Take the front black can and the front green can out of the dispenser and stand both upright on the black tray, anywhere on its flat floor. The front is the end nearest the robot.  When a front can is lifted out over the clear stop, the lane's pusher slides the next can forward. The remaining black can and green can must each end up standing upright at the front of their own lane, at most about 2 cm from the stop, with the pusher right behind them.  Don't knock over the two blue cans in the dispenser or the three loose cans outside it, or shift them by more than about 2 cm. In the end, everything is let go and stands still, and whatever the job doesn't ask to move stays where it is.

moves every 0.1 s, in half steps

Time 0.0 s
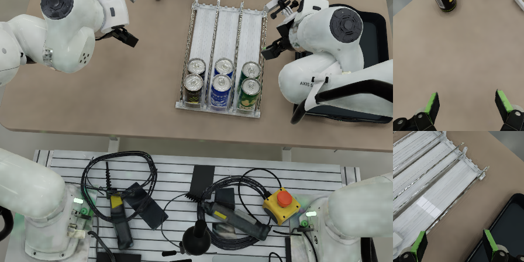C568 R560722409483585550579481558083e604613283 L448724417518588543581511443083e398611297

R497480497498502501481
R495462491496504501481
R484424469490510503484
R474402449486514504493
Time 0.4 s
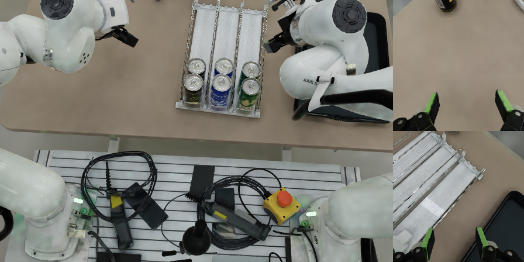C568 R558712405485587547583485554064e606614275 L448724417518588543581511443083e398611297

R456414419480516503500
R447444400478520504500
R438486390478520504500
R437500388480520503500
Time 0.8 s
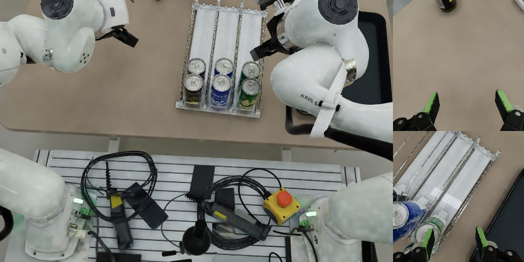C568 R547702385488593536590495544064e609618259 L448724417518588543581511443083e398611297

R443508395485518504500
R449506408488514503500
R467506436492508502500
R479504460494504502500
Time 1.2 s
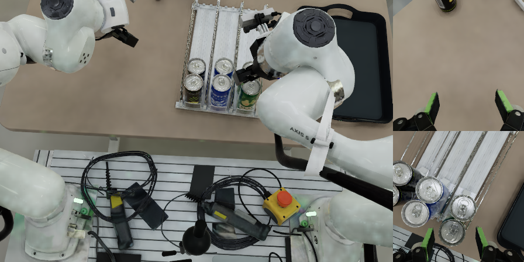C568 R538703369489595530593499536064e611621252 L448724417518588543581511443083e398611297

R493502487
R498502494
hold
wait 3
R499522496
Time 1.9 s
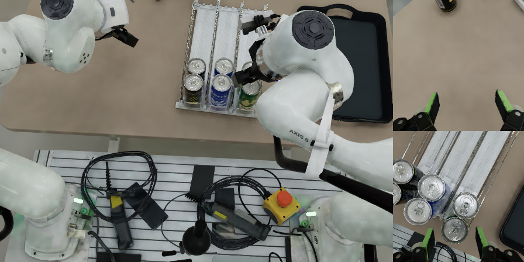C568 R537704367489595529593500536064e611621252 L448724417518588543581511443083e398611297

R498546494
R497566497
R496570501
R497554503
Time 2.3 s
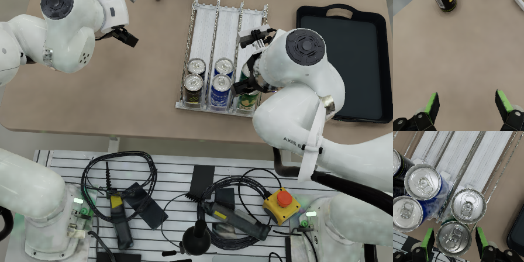C568 R538716367489595529593500536064e610620255 L448724417518588543581511443083e398611297

R497538503
R496514501
R498504501
hold
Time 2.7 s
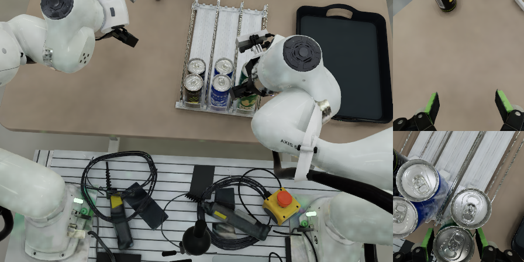C568 R537720367489595529593500536064e609619257 L448724417518588543581511443083e398611297

hold
R498500501500500500460
R498500501500500500460
R498500501500500500460
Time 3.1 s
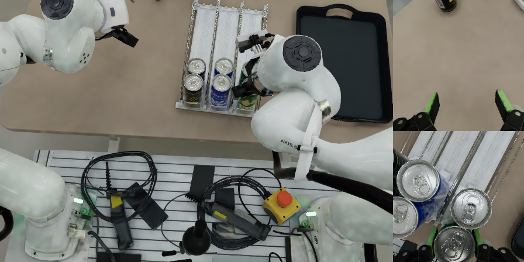C568 R537720367489595529593500536052e609619257 L448724417518588543581511443083e398611297

R498500501500500500460
R498500501500500500460
R498500501500500500460
R498478501
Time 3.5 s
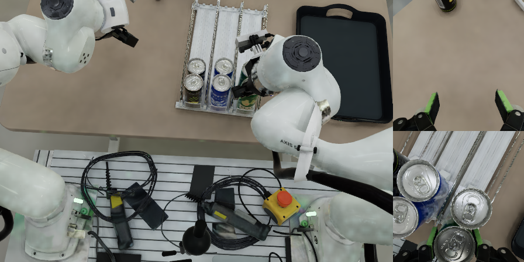C568 R537719367489595529593500536052e609619256 L448724417518588543581511443083e398611297

R498458501
R501406502
R504374501
R504358501
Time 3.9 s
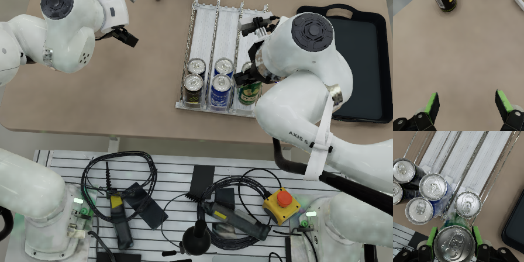C568 R537700367488595529593501536053e612622251 L448724417518588543581511443083e398611297

R504364501
R536386509
R568400515
R609460521
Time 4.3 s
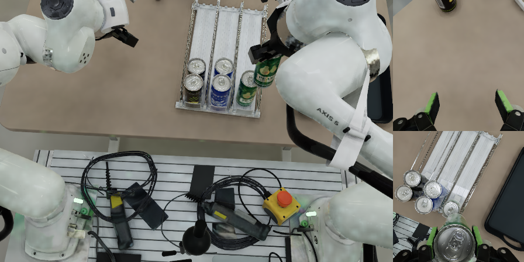C568 R545679369489595529593500536052e614624247 L448724417518588543581511443083e398611297

R622506523502500499490
R632536529
R630528530506498500490
R625526527
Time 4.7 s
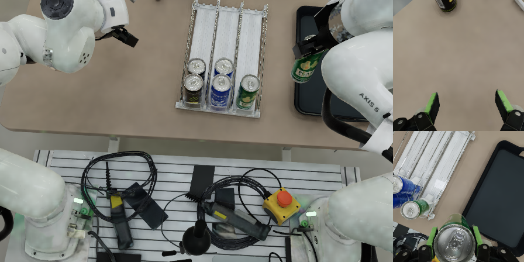C568 R572684375489595530593500536052e617628242 L448724417518588543581511443083e398611297

R625532527504498501490
R614558525
R601576523504500501490
R566596516
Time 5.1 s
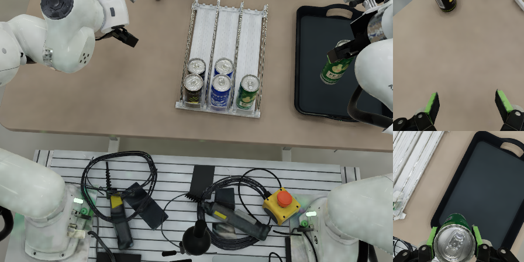C568 R594697380488594532594500535052e617629241 L448724417518588543581511443083e398611297

R540598512
R516572506
R507546504
R500512500
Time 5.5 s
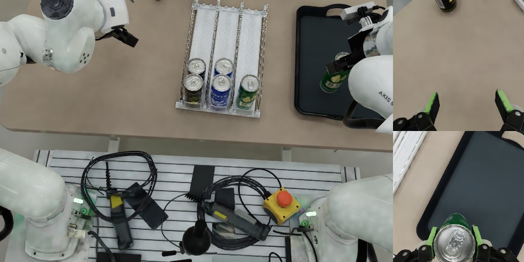C568 R597711381488594532594500535052e617627243 L448724417518588543581511443083e398611297

hold
hold
hold
R502514499502498501490
R501532502507498502490
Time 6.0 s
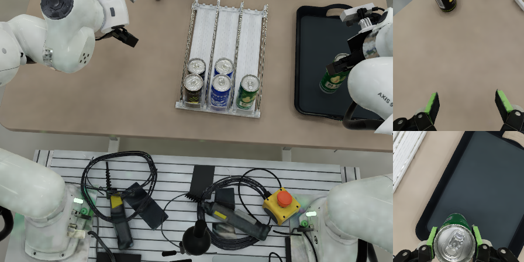C568 R597712381488594533593500536052e617627244 L448724417518588543581511443083e398611297

R500546500507500504490
R498544501505500503490
R501530502
R499520504
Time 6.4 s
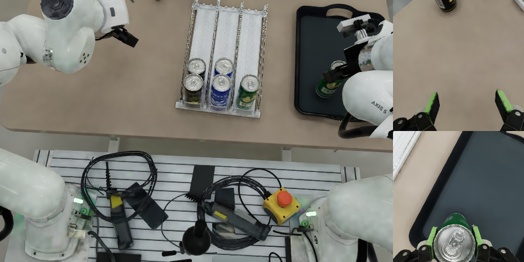C568 R598720381486592536593500536052e617626245 L448724417518588543581511443083e398611297

R499510502
R498504501
hold
hold
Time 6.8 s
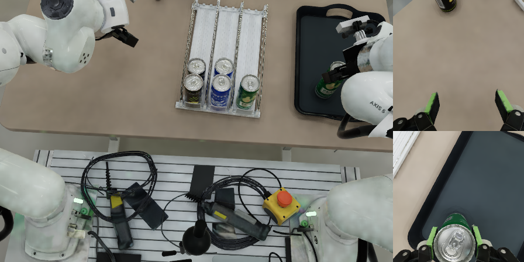C568 R598721381486592536593500536052e617625246 L448724417518588543581511443083e398611297

R498500501502500499514
R498500501502500499512
R499500498500500500512
R499500496498500501506
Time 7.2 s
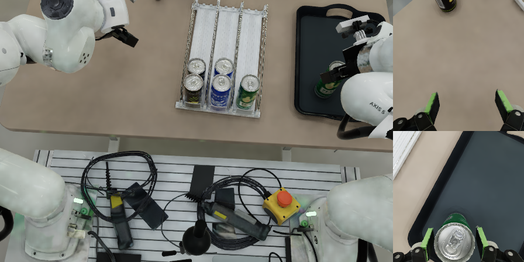C568 R597721381486592536593500536065e617626245 L448724417518588543581511443083e398611297

R499480498
R500456500
R495412497
R491384496
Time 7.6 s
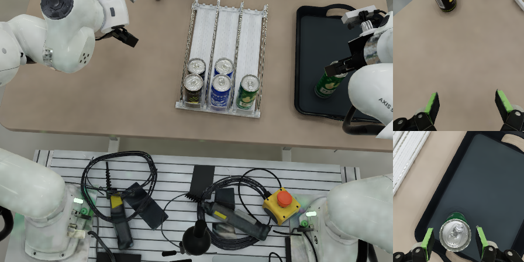C568 R597708381486592537593500536064e618628242 L448724417518588543581511443083e398611297

R440408491498512501500
R393454487496524501500
R360500486498534499500
R367500490498538499500
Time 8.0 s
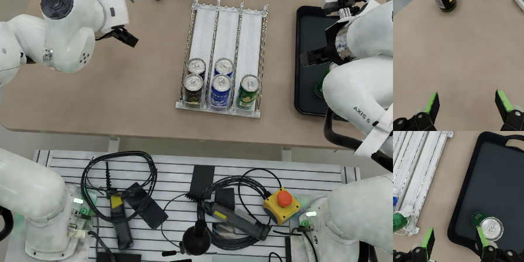C568 R576699378493592537598501518064e614629240 L448724417518588543581511443083e398611297

R369500491496540499500
R367502492494544500500
R369502491494546500500
R369500491496548499500
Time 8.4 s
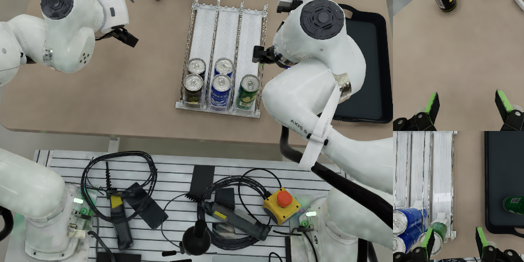C568 R548699376504594535599501486064e602623248 L448724417518588543581511443083e398611297

R369500489496546499500
R366500488496546499500
R369506491496542499500
R367508492496540499500
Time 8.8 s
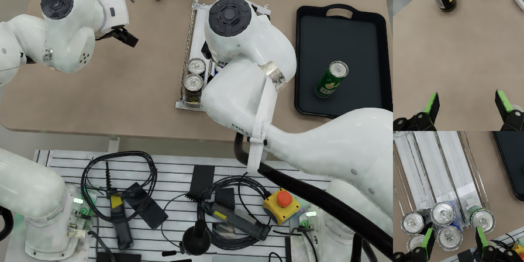C568 R521700373514594530589501455064e589618262 L448724417518588543581511443083e398611297

R380522493496532499500
R391528496496526499500
R427528499498516499500
R454518500498508499500
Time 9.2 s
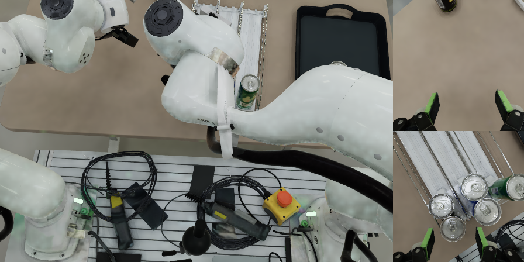C568 R502704371518595525581500441064e583615282 L448724417518588543581511443083e398611297

R485508500
R493504498
hold
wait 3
R501516502
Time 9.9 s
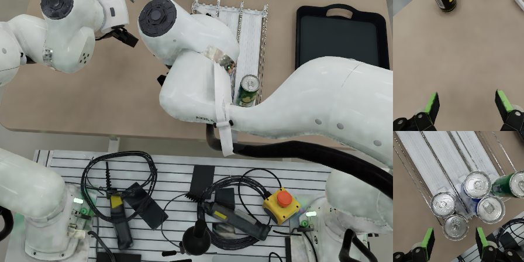C568 R501705371519595525580499440064e583615286 L448724417518588543581511443083e398611297

R501530502
R499556502
R499568502
R497562503
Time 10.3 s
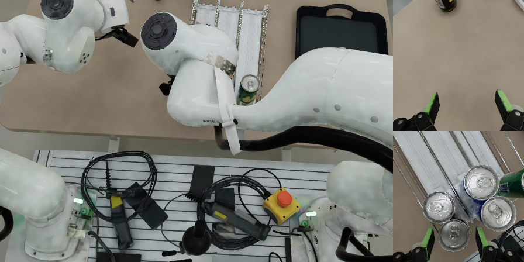C568 R501716371520595525580499441064e585615294 L448724417518588543581511443083e398611297

R497546503
R497532503e528508573
R500524500
R494510493
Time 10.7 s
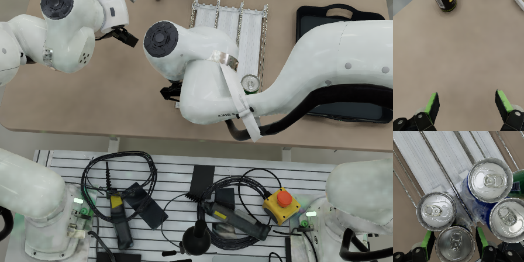C568 R501722372519595525580499440064e591616308 L448724417518588543581511443083e398611297

R499508498
R501504504
hold
hold
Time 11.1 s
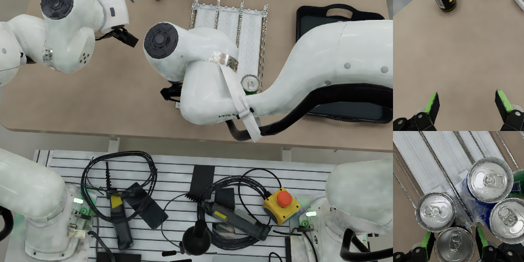C568 R501722372519595525580499440064e591616308 L448724417518588543581511443083e398611297

hold
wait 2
R500500500500502500460
R500500500500502500460
R500500500500500500460
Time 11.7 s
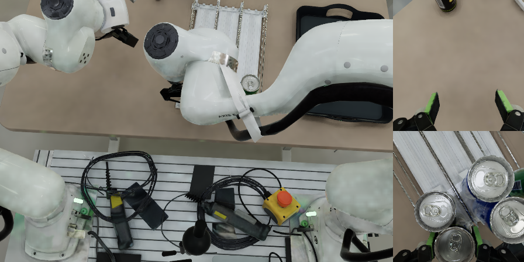C568 R501723372519595525580500440053e591616309 L448724417518588543581511443083e398611297

R500498500500500500460
R500498500500500500460
R500498500500500500460
R500478500
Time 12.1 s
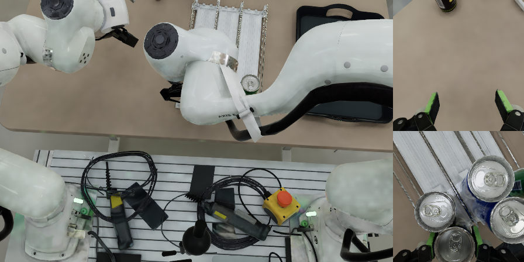C568 R501722372519595525580500440053e590616306 L448724417518588543581511443083e398611297

R500458500
R500412500
R501382498e446500343
R497356497e468504378
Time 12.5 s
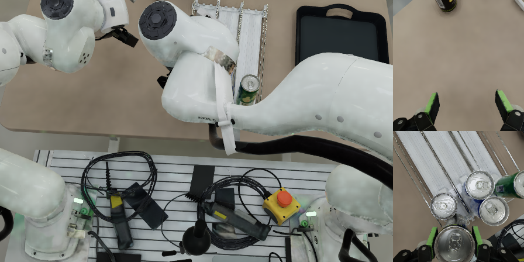C568 R500703371519595526580500440053e584615287 L448724417518588543581511443083e398611297

R503368497
R531388517
R552392523
R588440526
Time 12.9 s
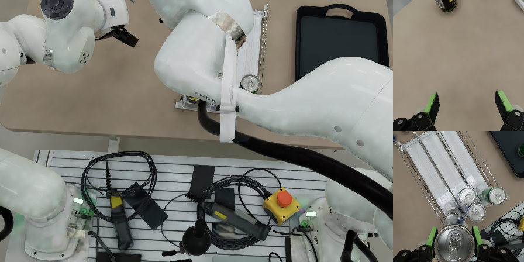C568 R508681375519595525580499440053e584616277 L448724417518588543581511443083e398611297

R610482533
R628514547
R620512547
R615506542
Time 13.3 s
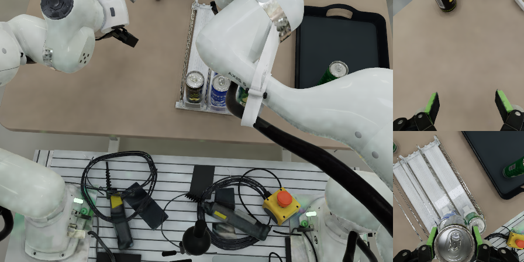C568 R533681384520595524580499440053e586617268 L448724417518588543581511443083e398611297

R619506543
R620508545502500501490
R620506545
R620504545504498499490
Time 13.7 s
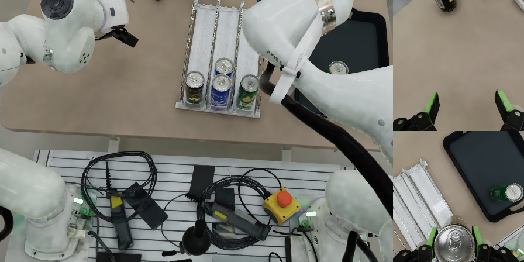C568 R558683393520595525580499440053e588617265 L448724417518588543581511443083e398611297

R622504546
R622506546504500499490
R620506547
R616522546
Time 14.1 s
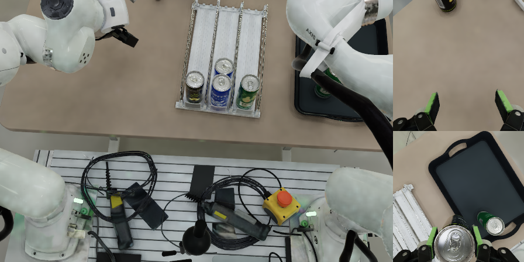C568 R583684403520594526580500440053e590617267 L448724417518588543581511443083e398611297

R612536547
R591572538502500499490
R570596529
R535608514
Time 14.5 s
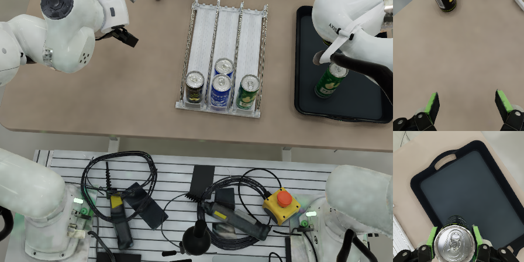C568 R601700409520594526580500440053e592614275 L448724417518588543581511443083e398611297

R517602510
R502568506
R499544504
R502512501
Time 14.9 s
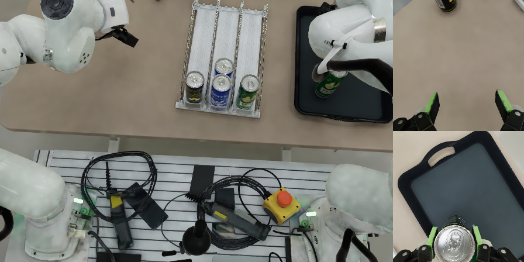C568 R602714410520594527580500440053e593614280 L448724417518588543581511443083e398611297

hold
hold
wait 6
R501516502505500497490
R501534502509500494490
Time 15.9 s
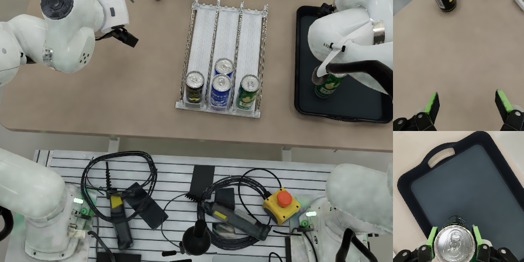C568 R602715410522593529580500440053e593614281 L448724417518588543581511443083e398611297

R502546499509498494490
R502544501505498497490
R503528505
R499522504
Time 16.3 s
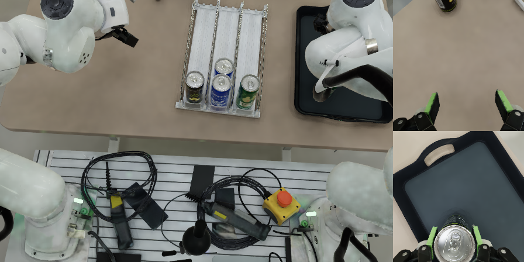C568 R602723410524592532580500440053e592613283 L448724417518588543581511443083e398611297

R499510502
R499504502
hold
hold
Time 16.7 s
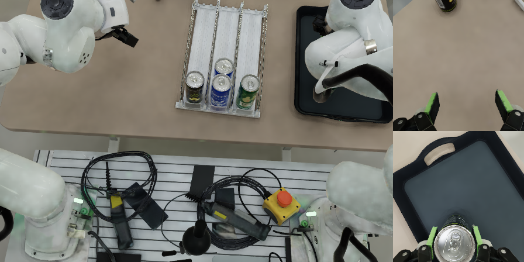C568 R602724410524592532580500440053e592613284 L448724417518588543581511443083e398611297

R501500502500500500531
R501500502500500500531
R500500500500500500531
R499502498500502500523
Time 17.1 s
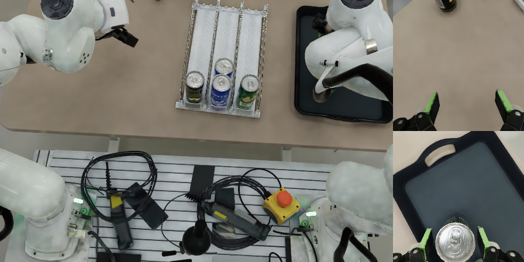C568 R602723411524591533580500440072e592613283 L448724417518588543581511443083e398611297

R496486493500502500515
R493466489499500498507
R484422477
R477394467
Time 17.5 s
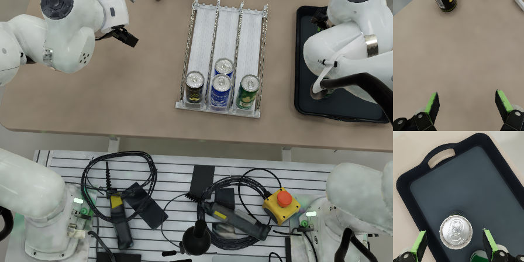C568 R600713408525591533580500440083e590614277 L448724417518588543581511443083e398611297

R476390465
R479406468
R487442483
R491462488
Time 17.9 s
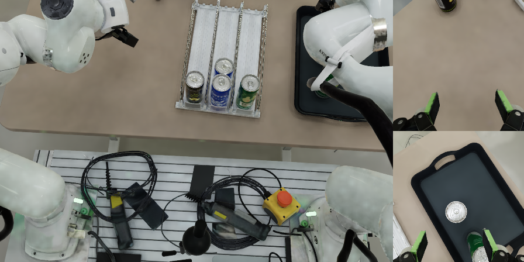C568 R597696404525591533580499440083e589617265 L448724417518588543581511443083e398611297

R496486493
R497496495
R499500496
R497502497
R497500497
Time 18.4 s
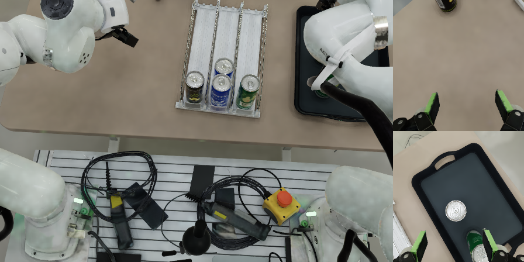C568 R597695403525591532580499440083e589617264 L448724417518588543581511443083e398611297

R497500497
hold
hold
hold
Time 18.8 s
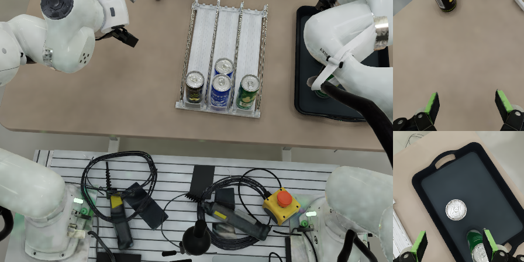C568 R596695403525591532580500440083e589618264 L448724417518588543581511443083e398611297

hold
hold
hold
hold
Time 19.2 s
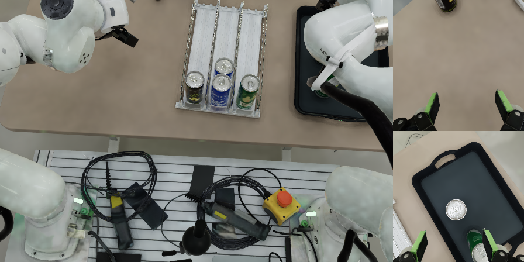C568 R596695403525591532580500440083e589618264 L448724417518588543581511443083e398611297

hold
hold
hold
hold
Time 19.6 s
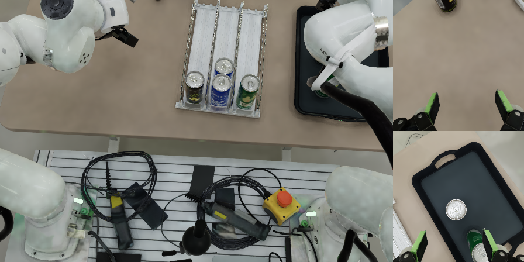C568 R596695403525591532580500440083e589618263 L448724417518588543581511443083e398611297

hold
hold
hold
hold
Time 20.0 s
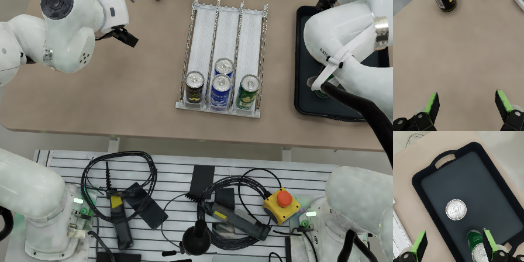C568 R596695403525591532580500440083e589618263 L448724417518588543581511443083e398611297

done
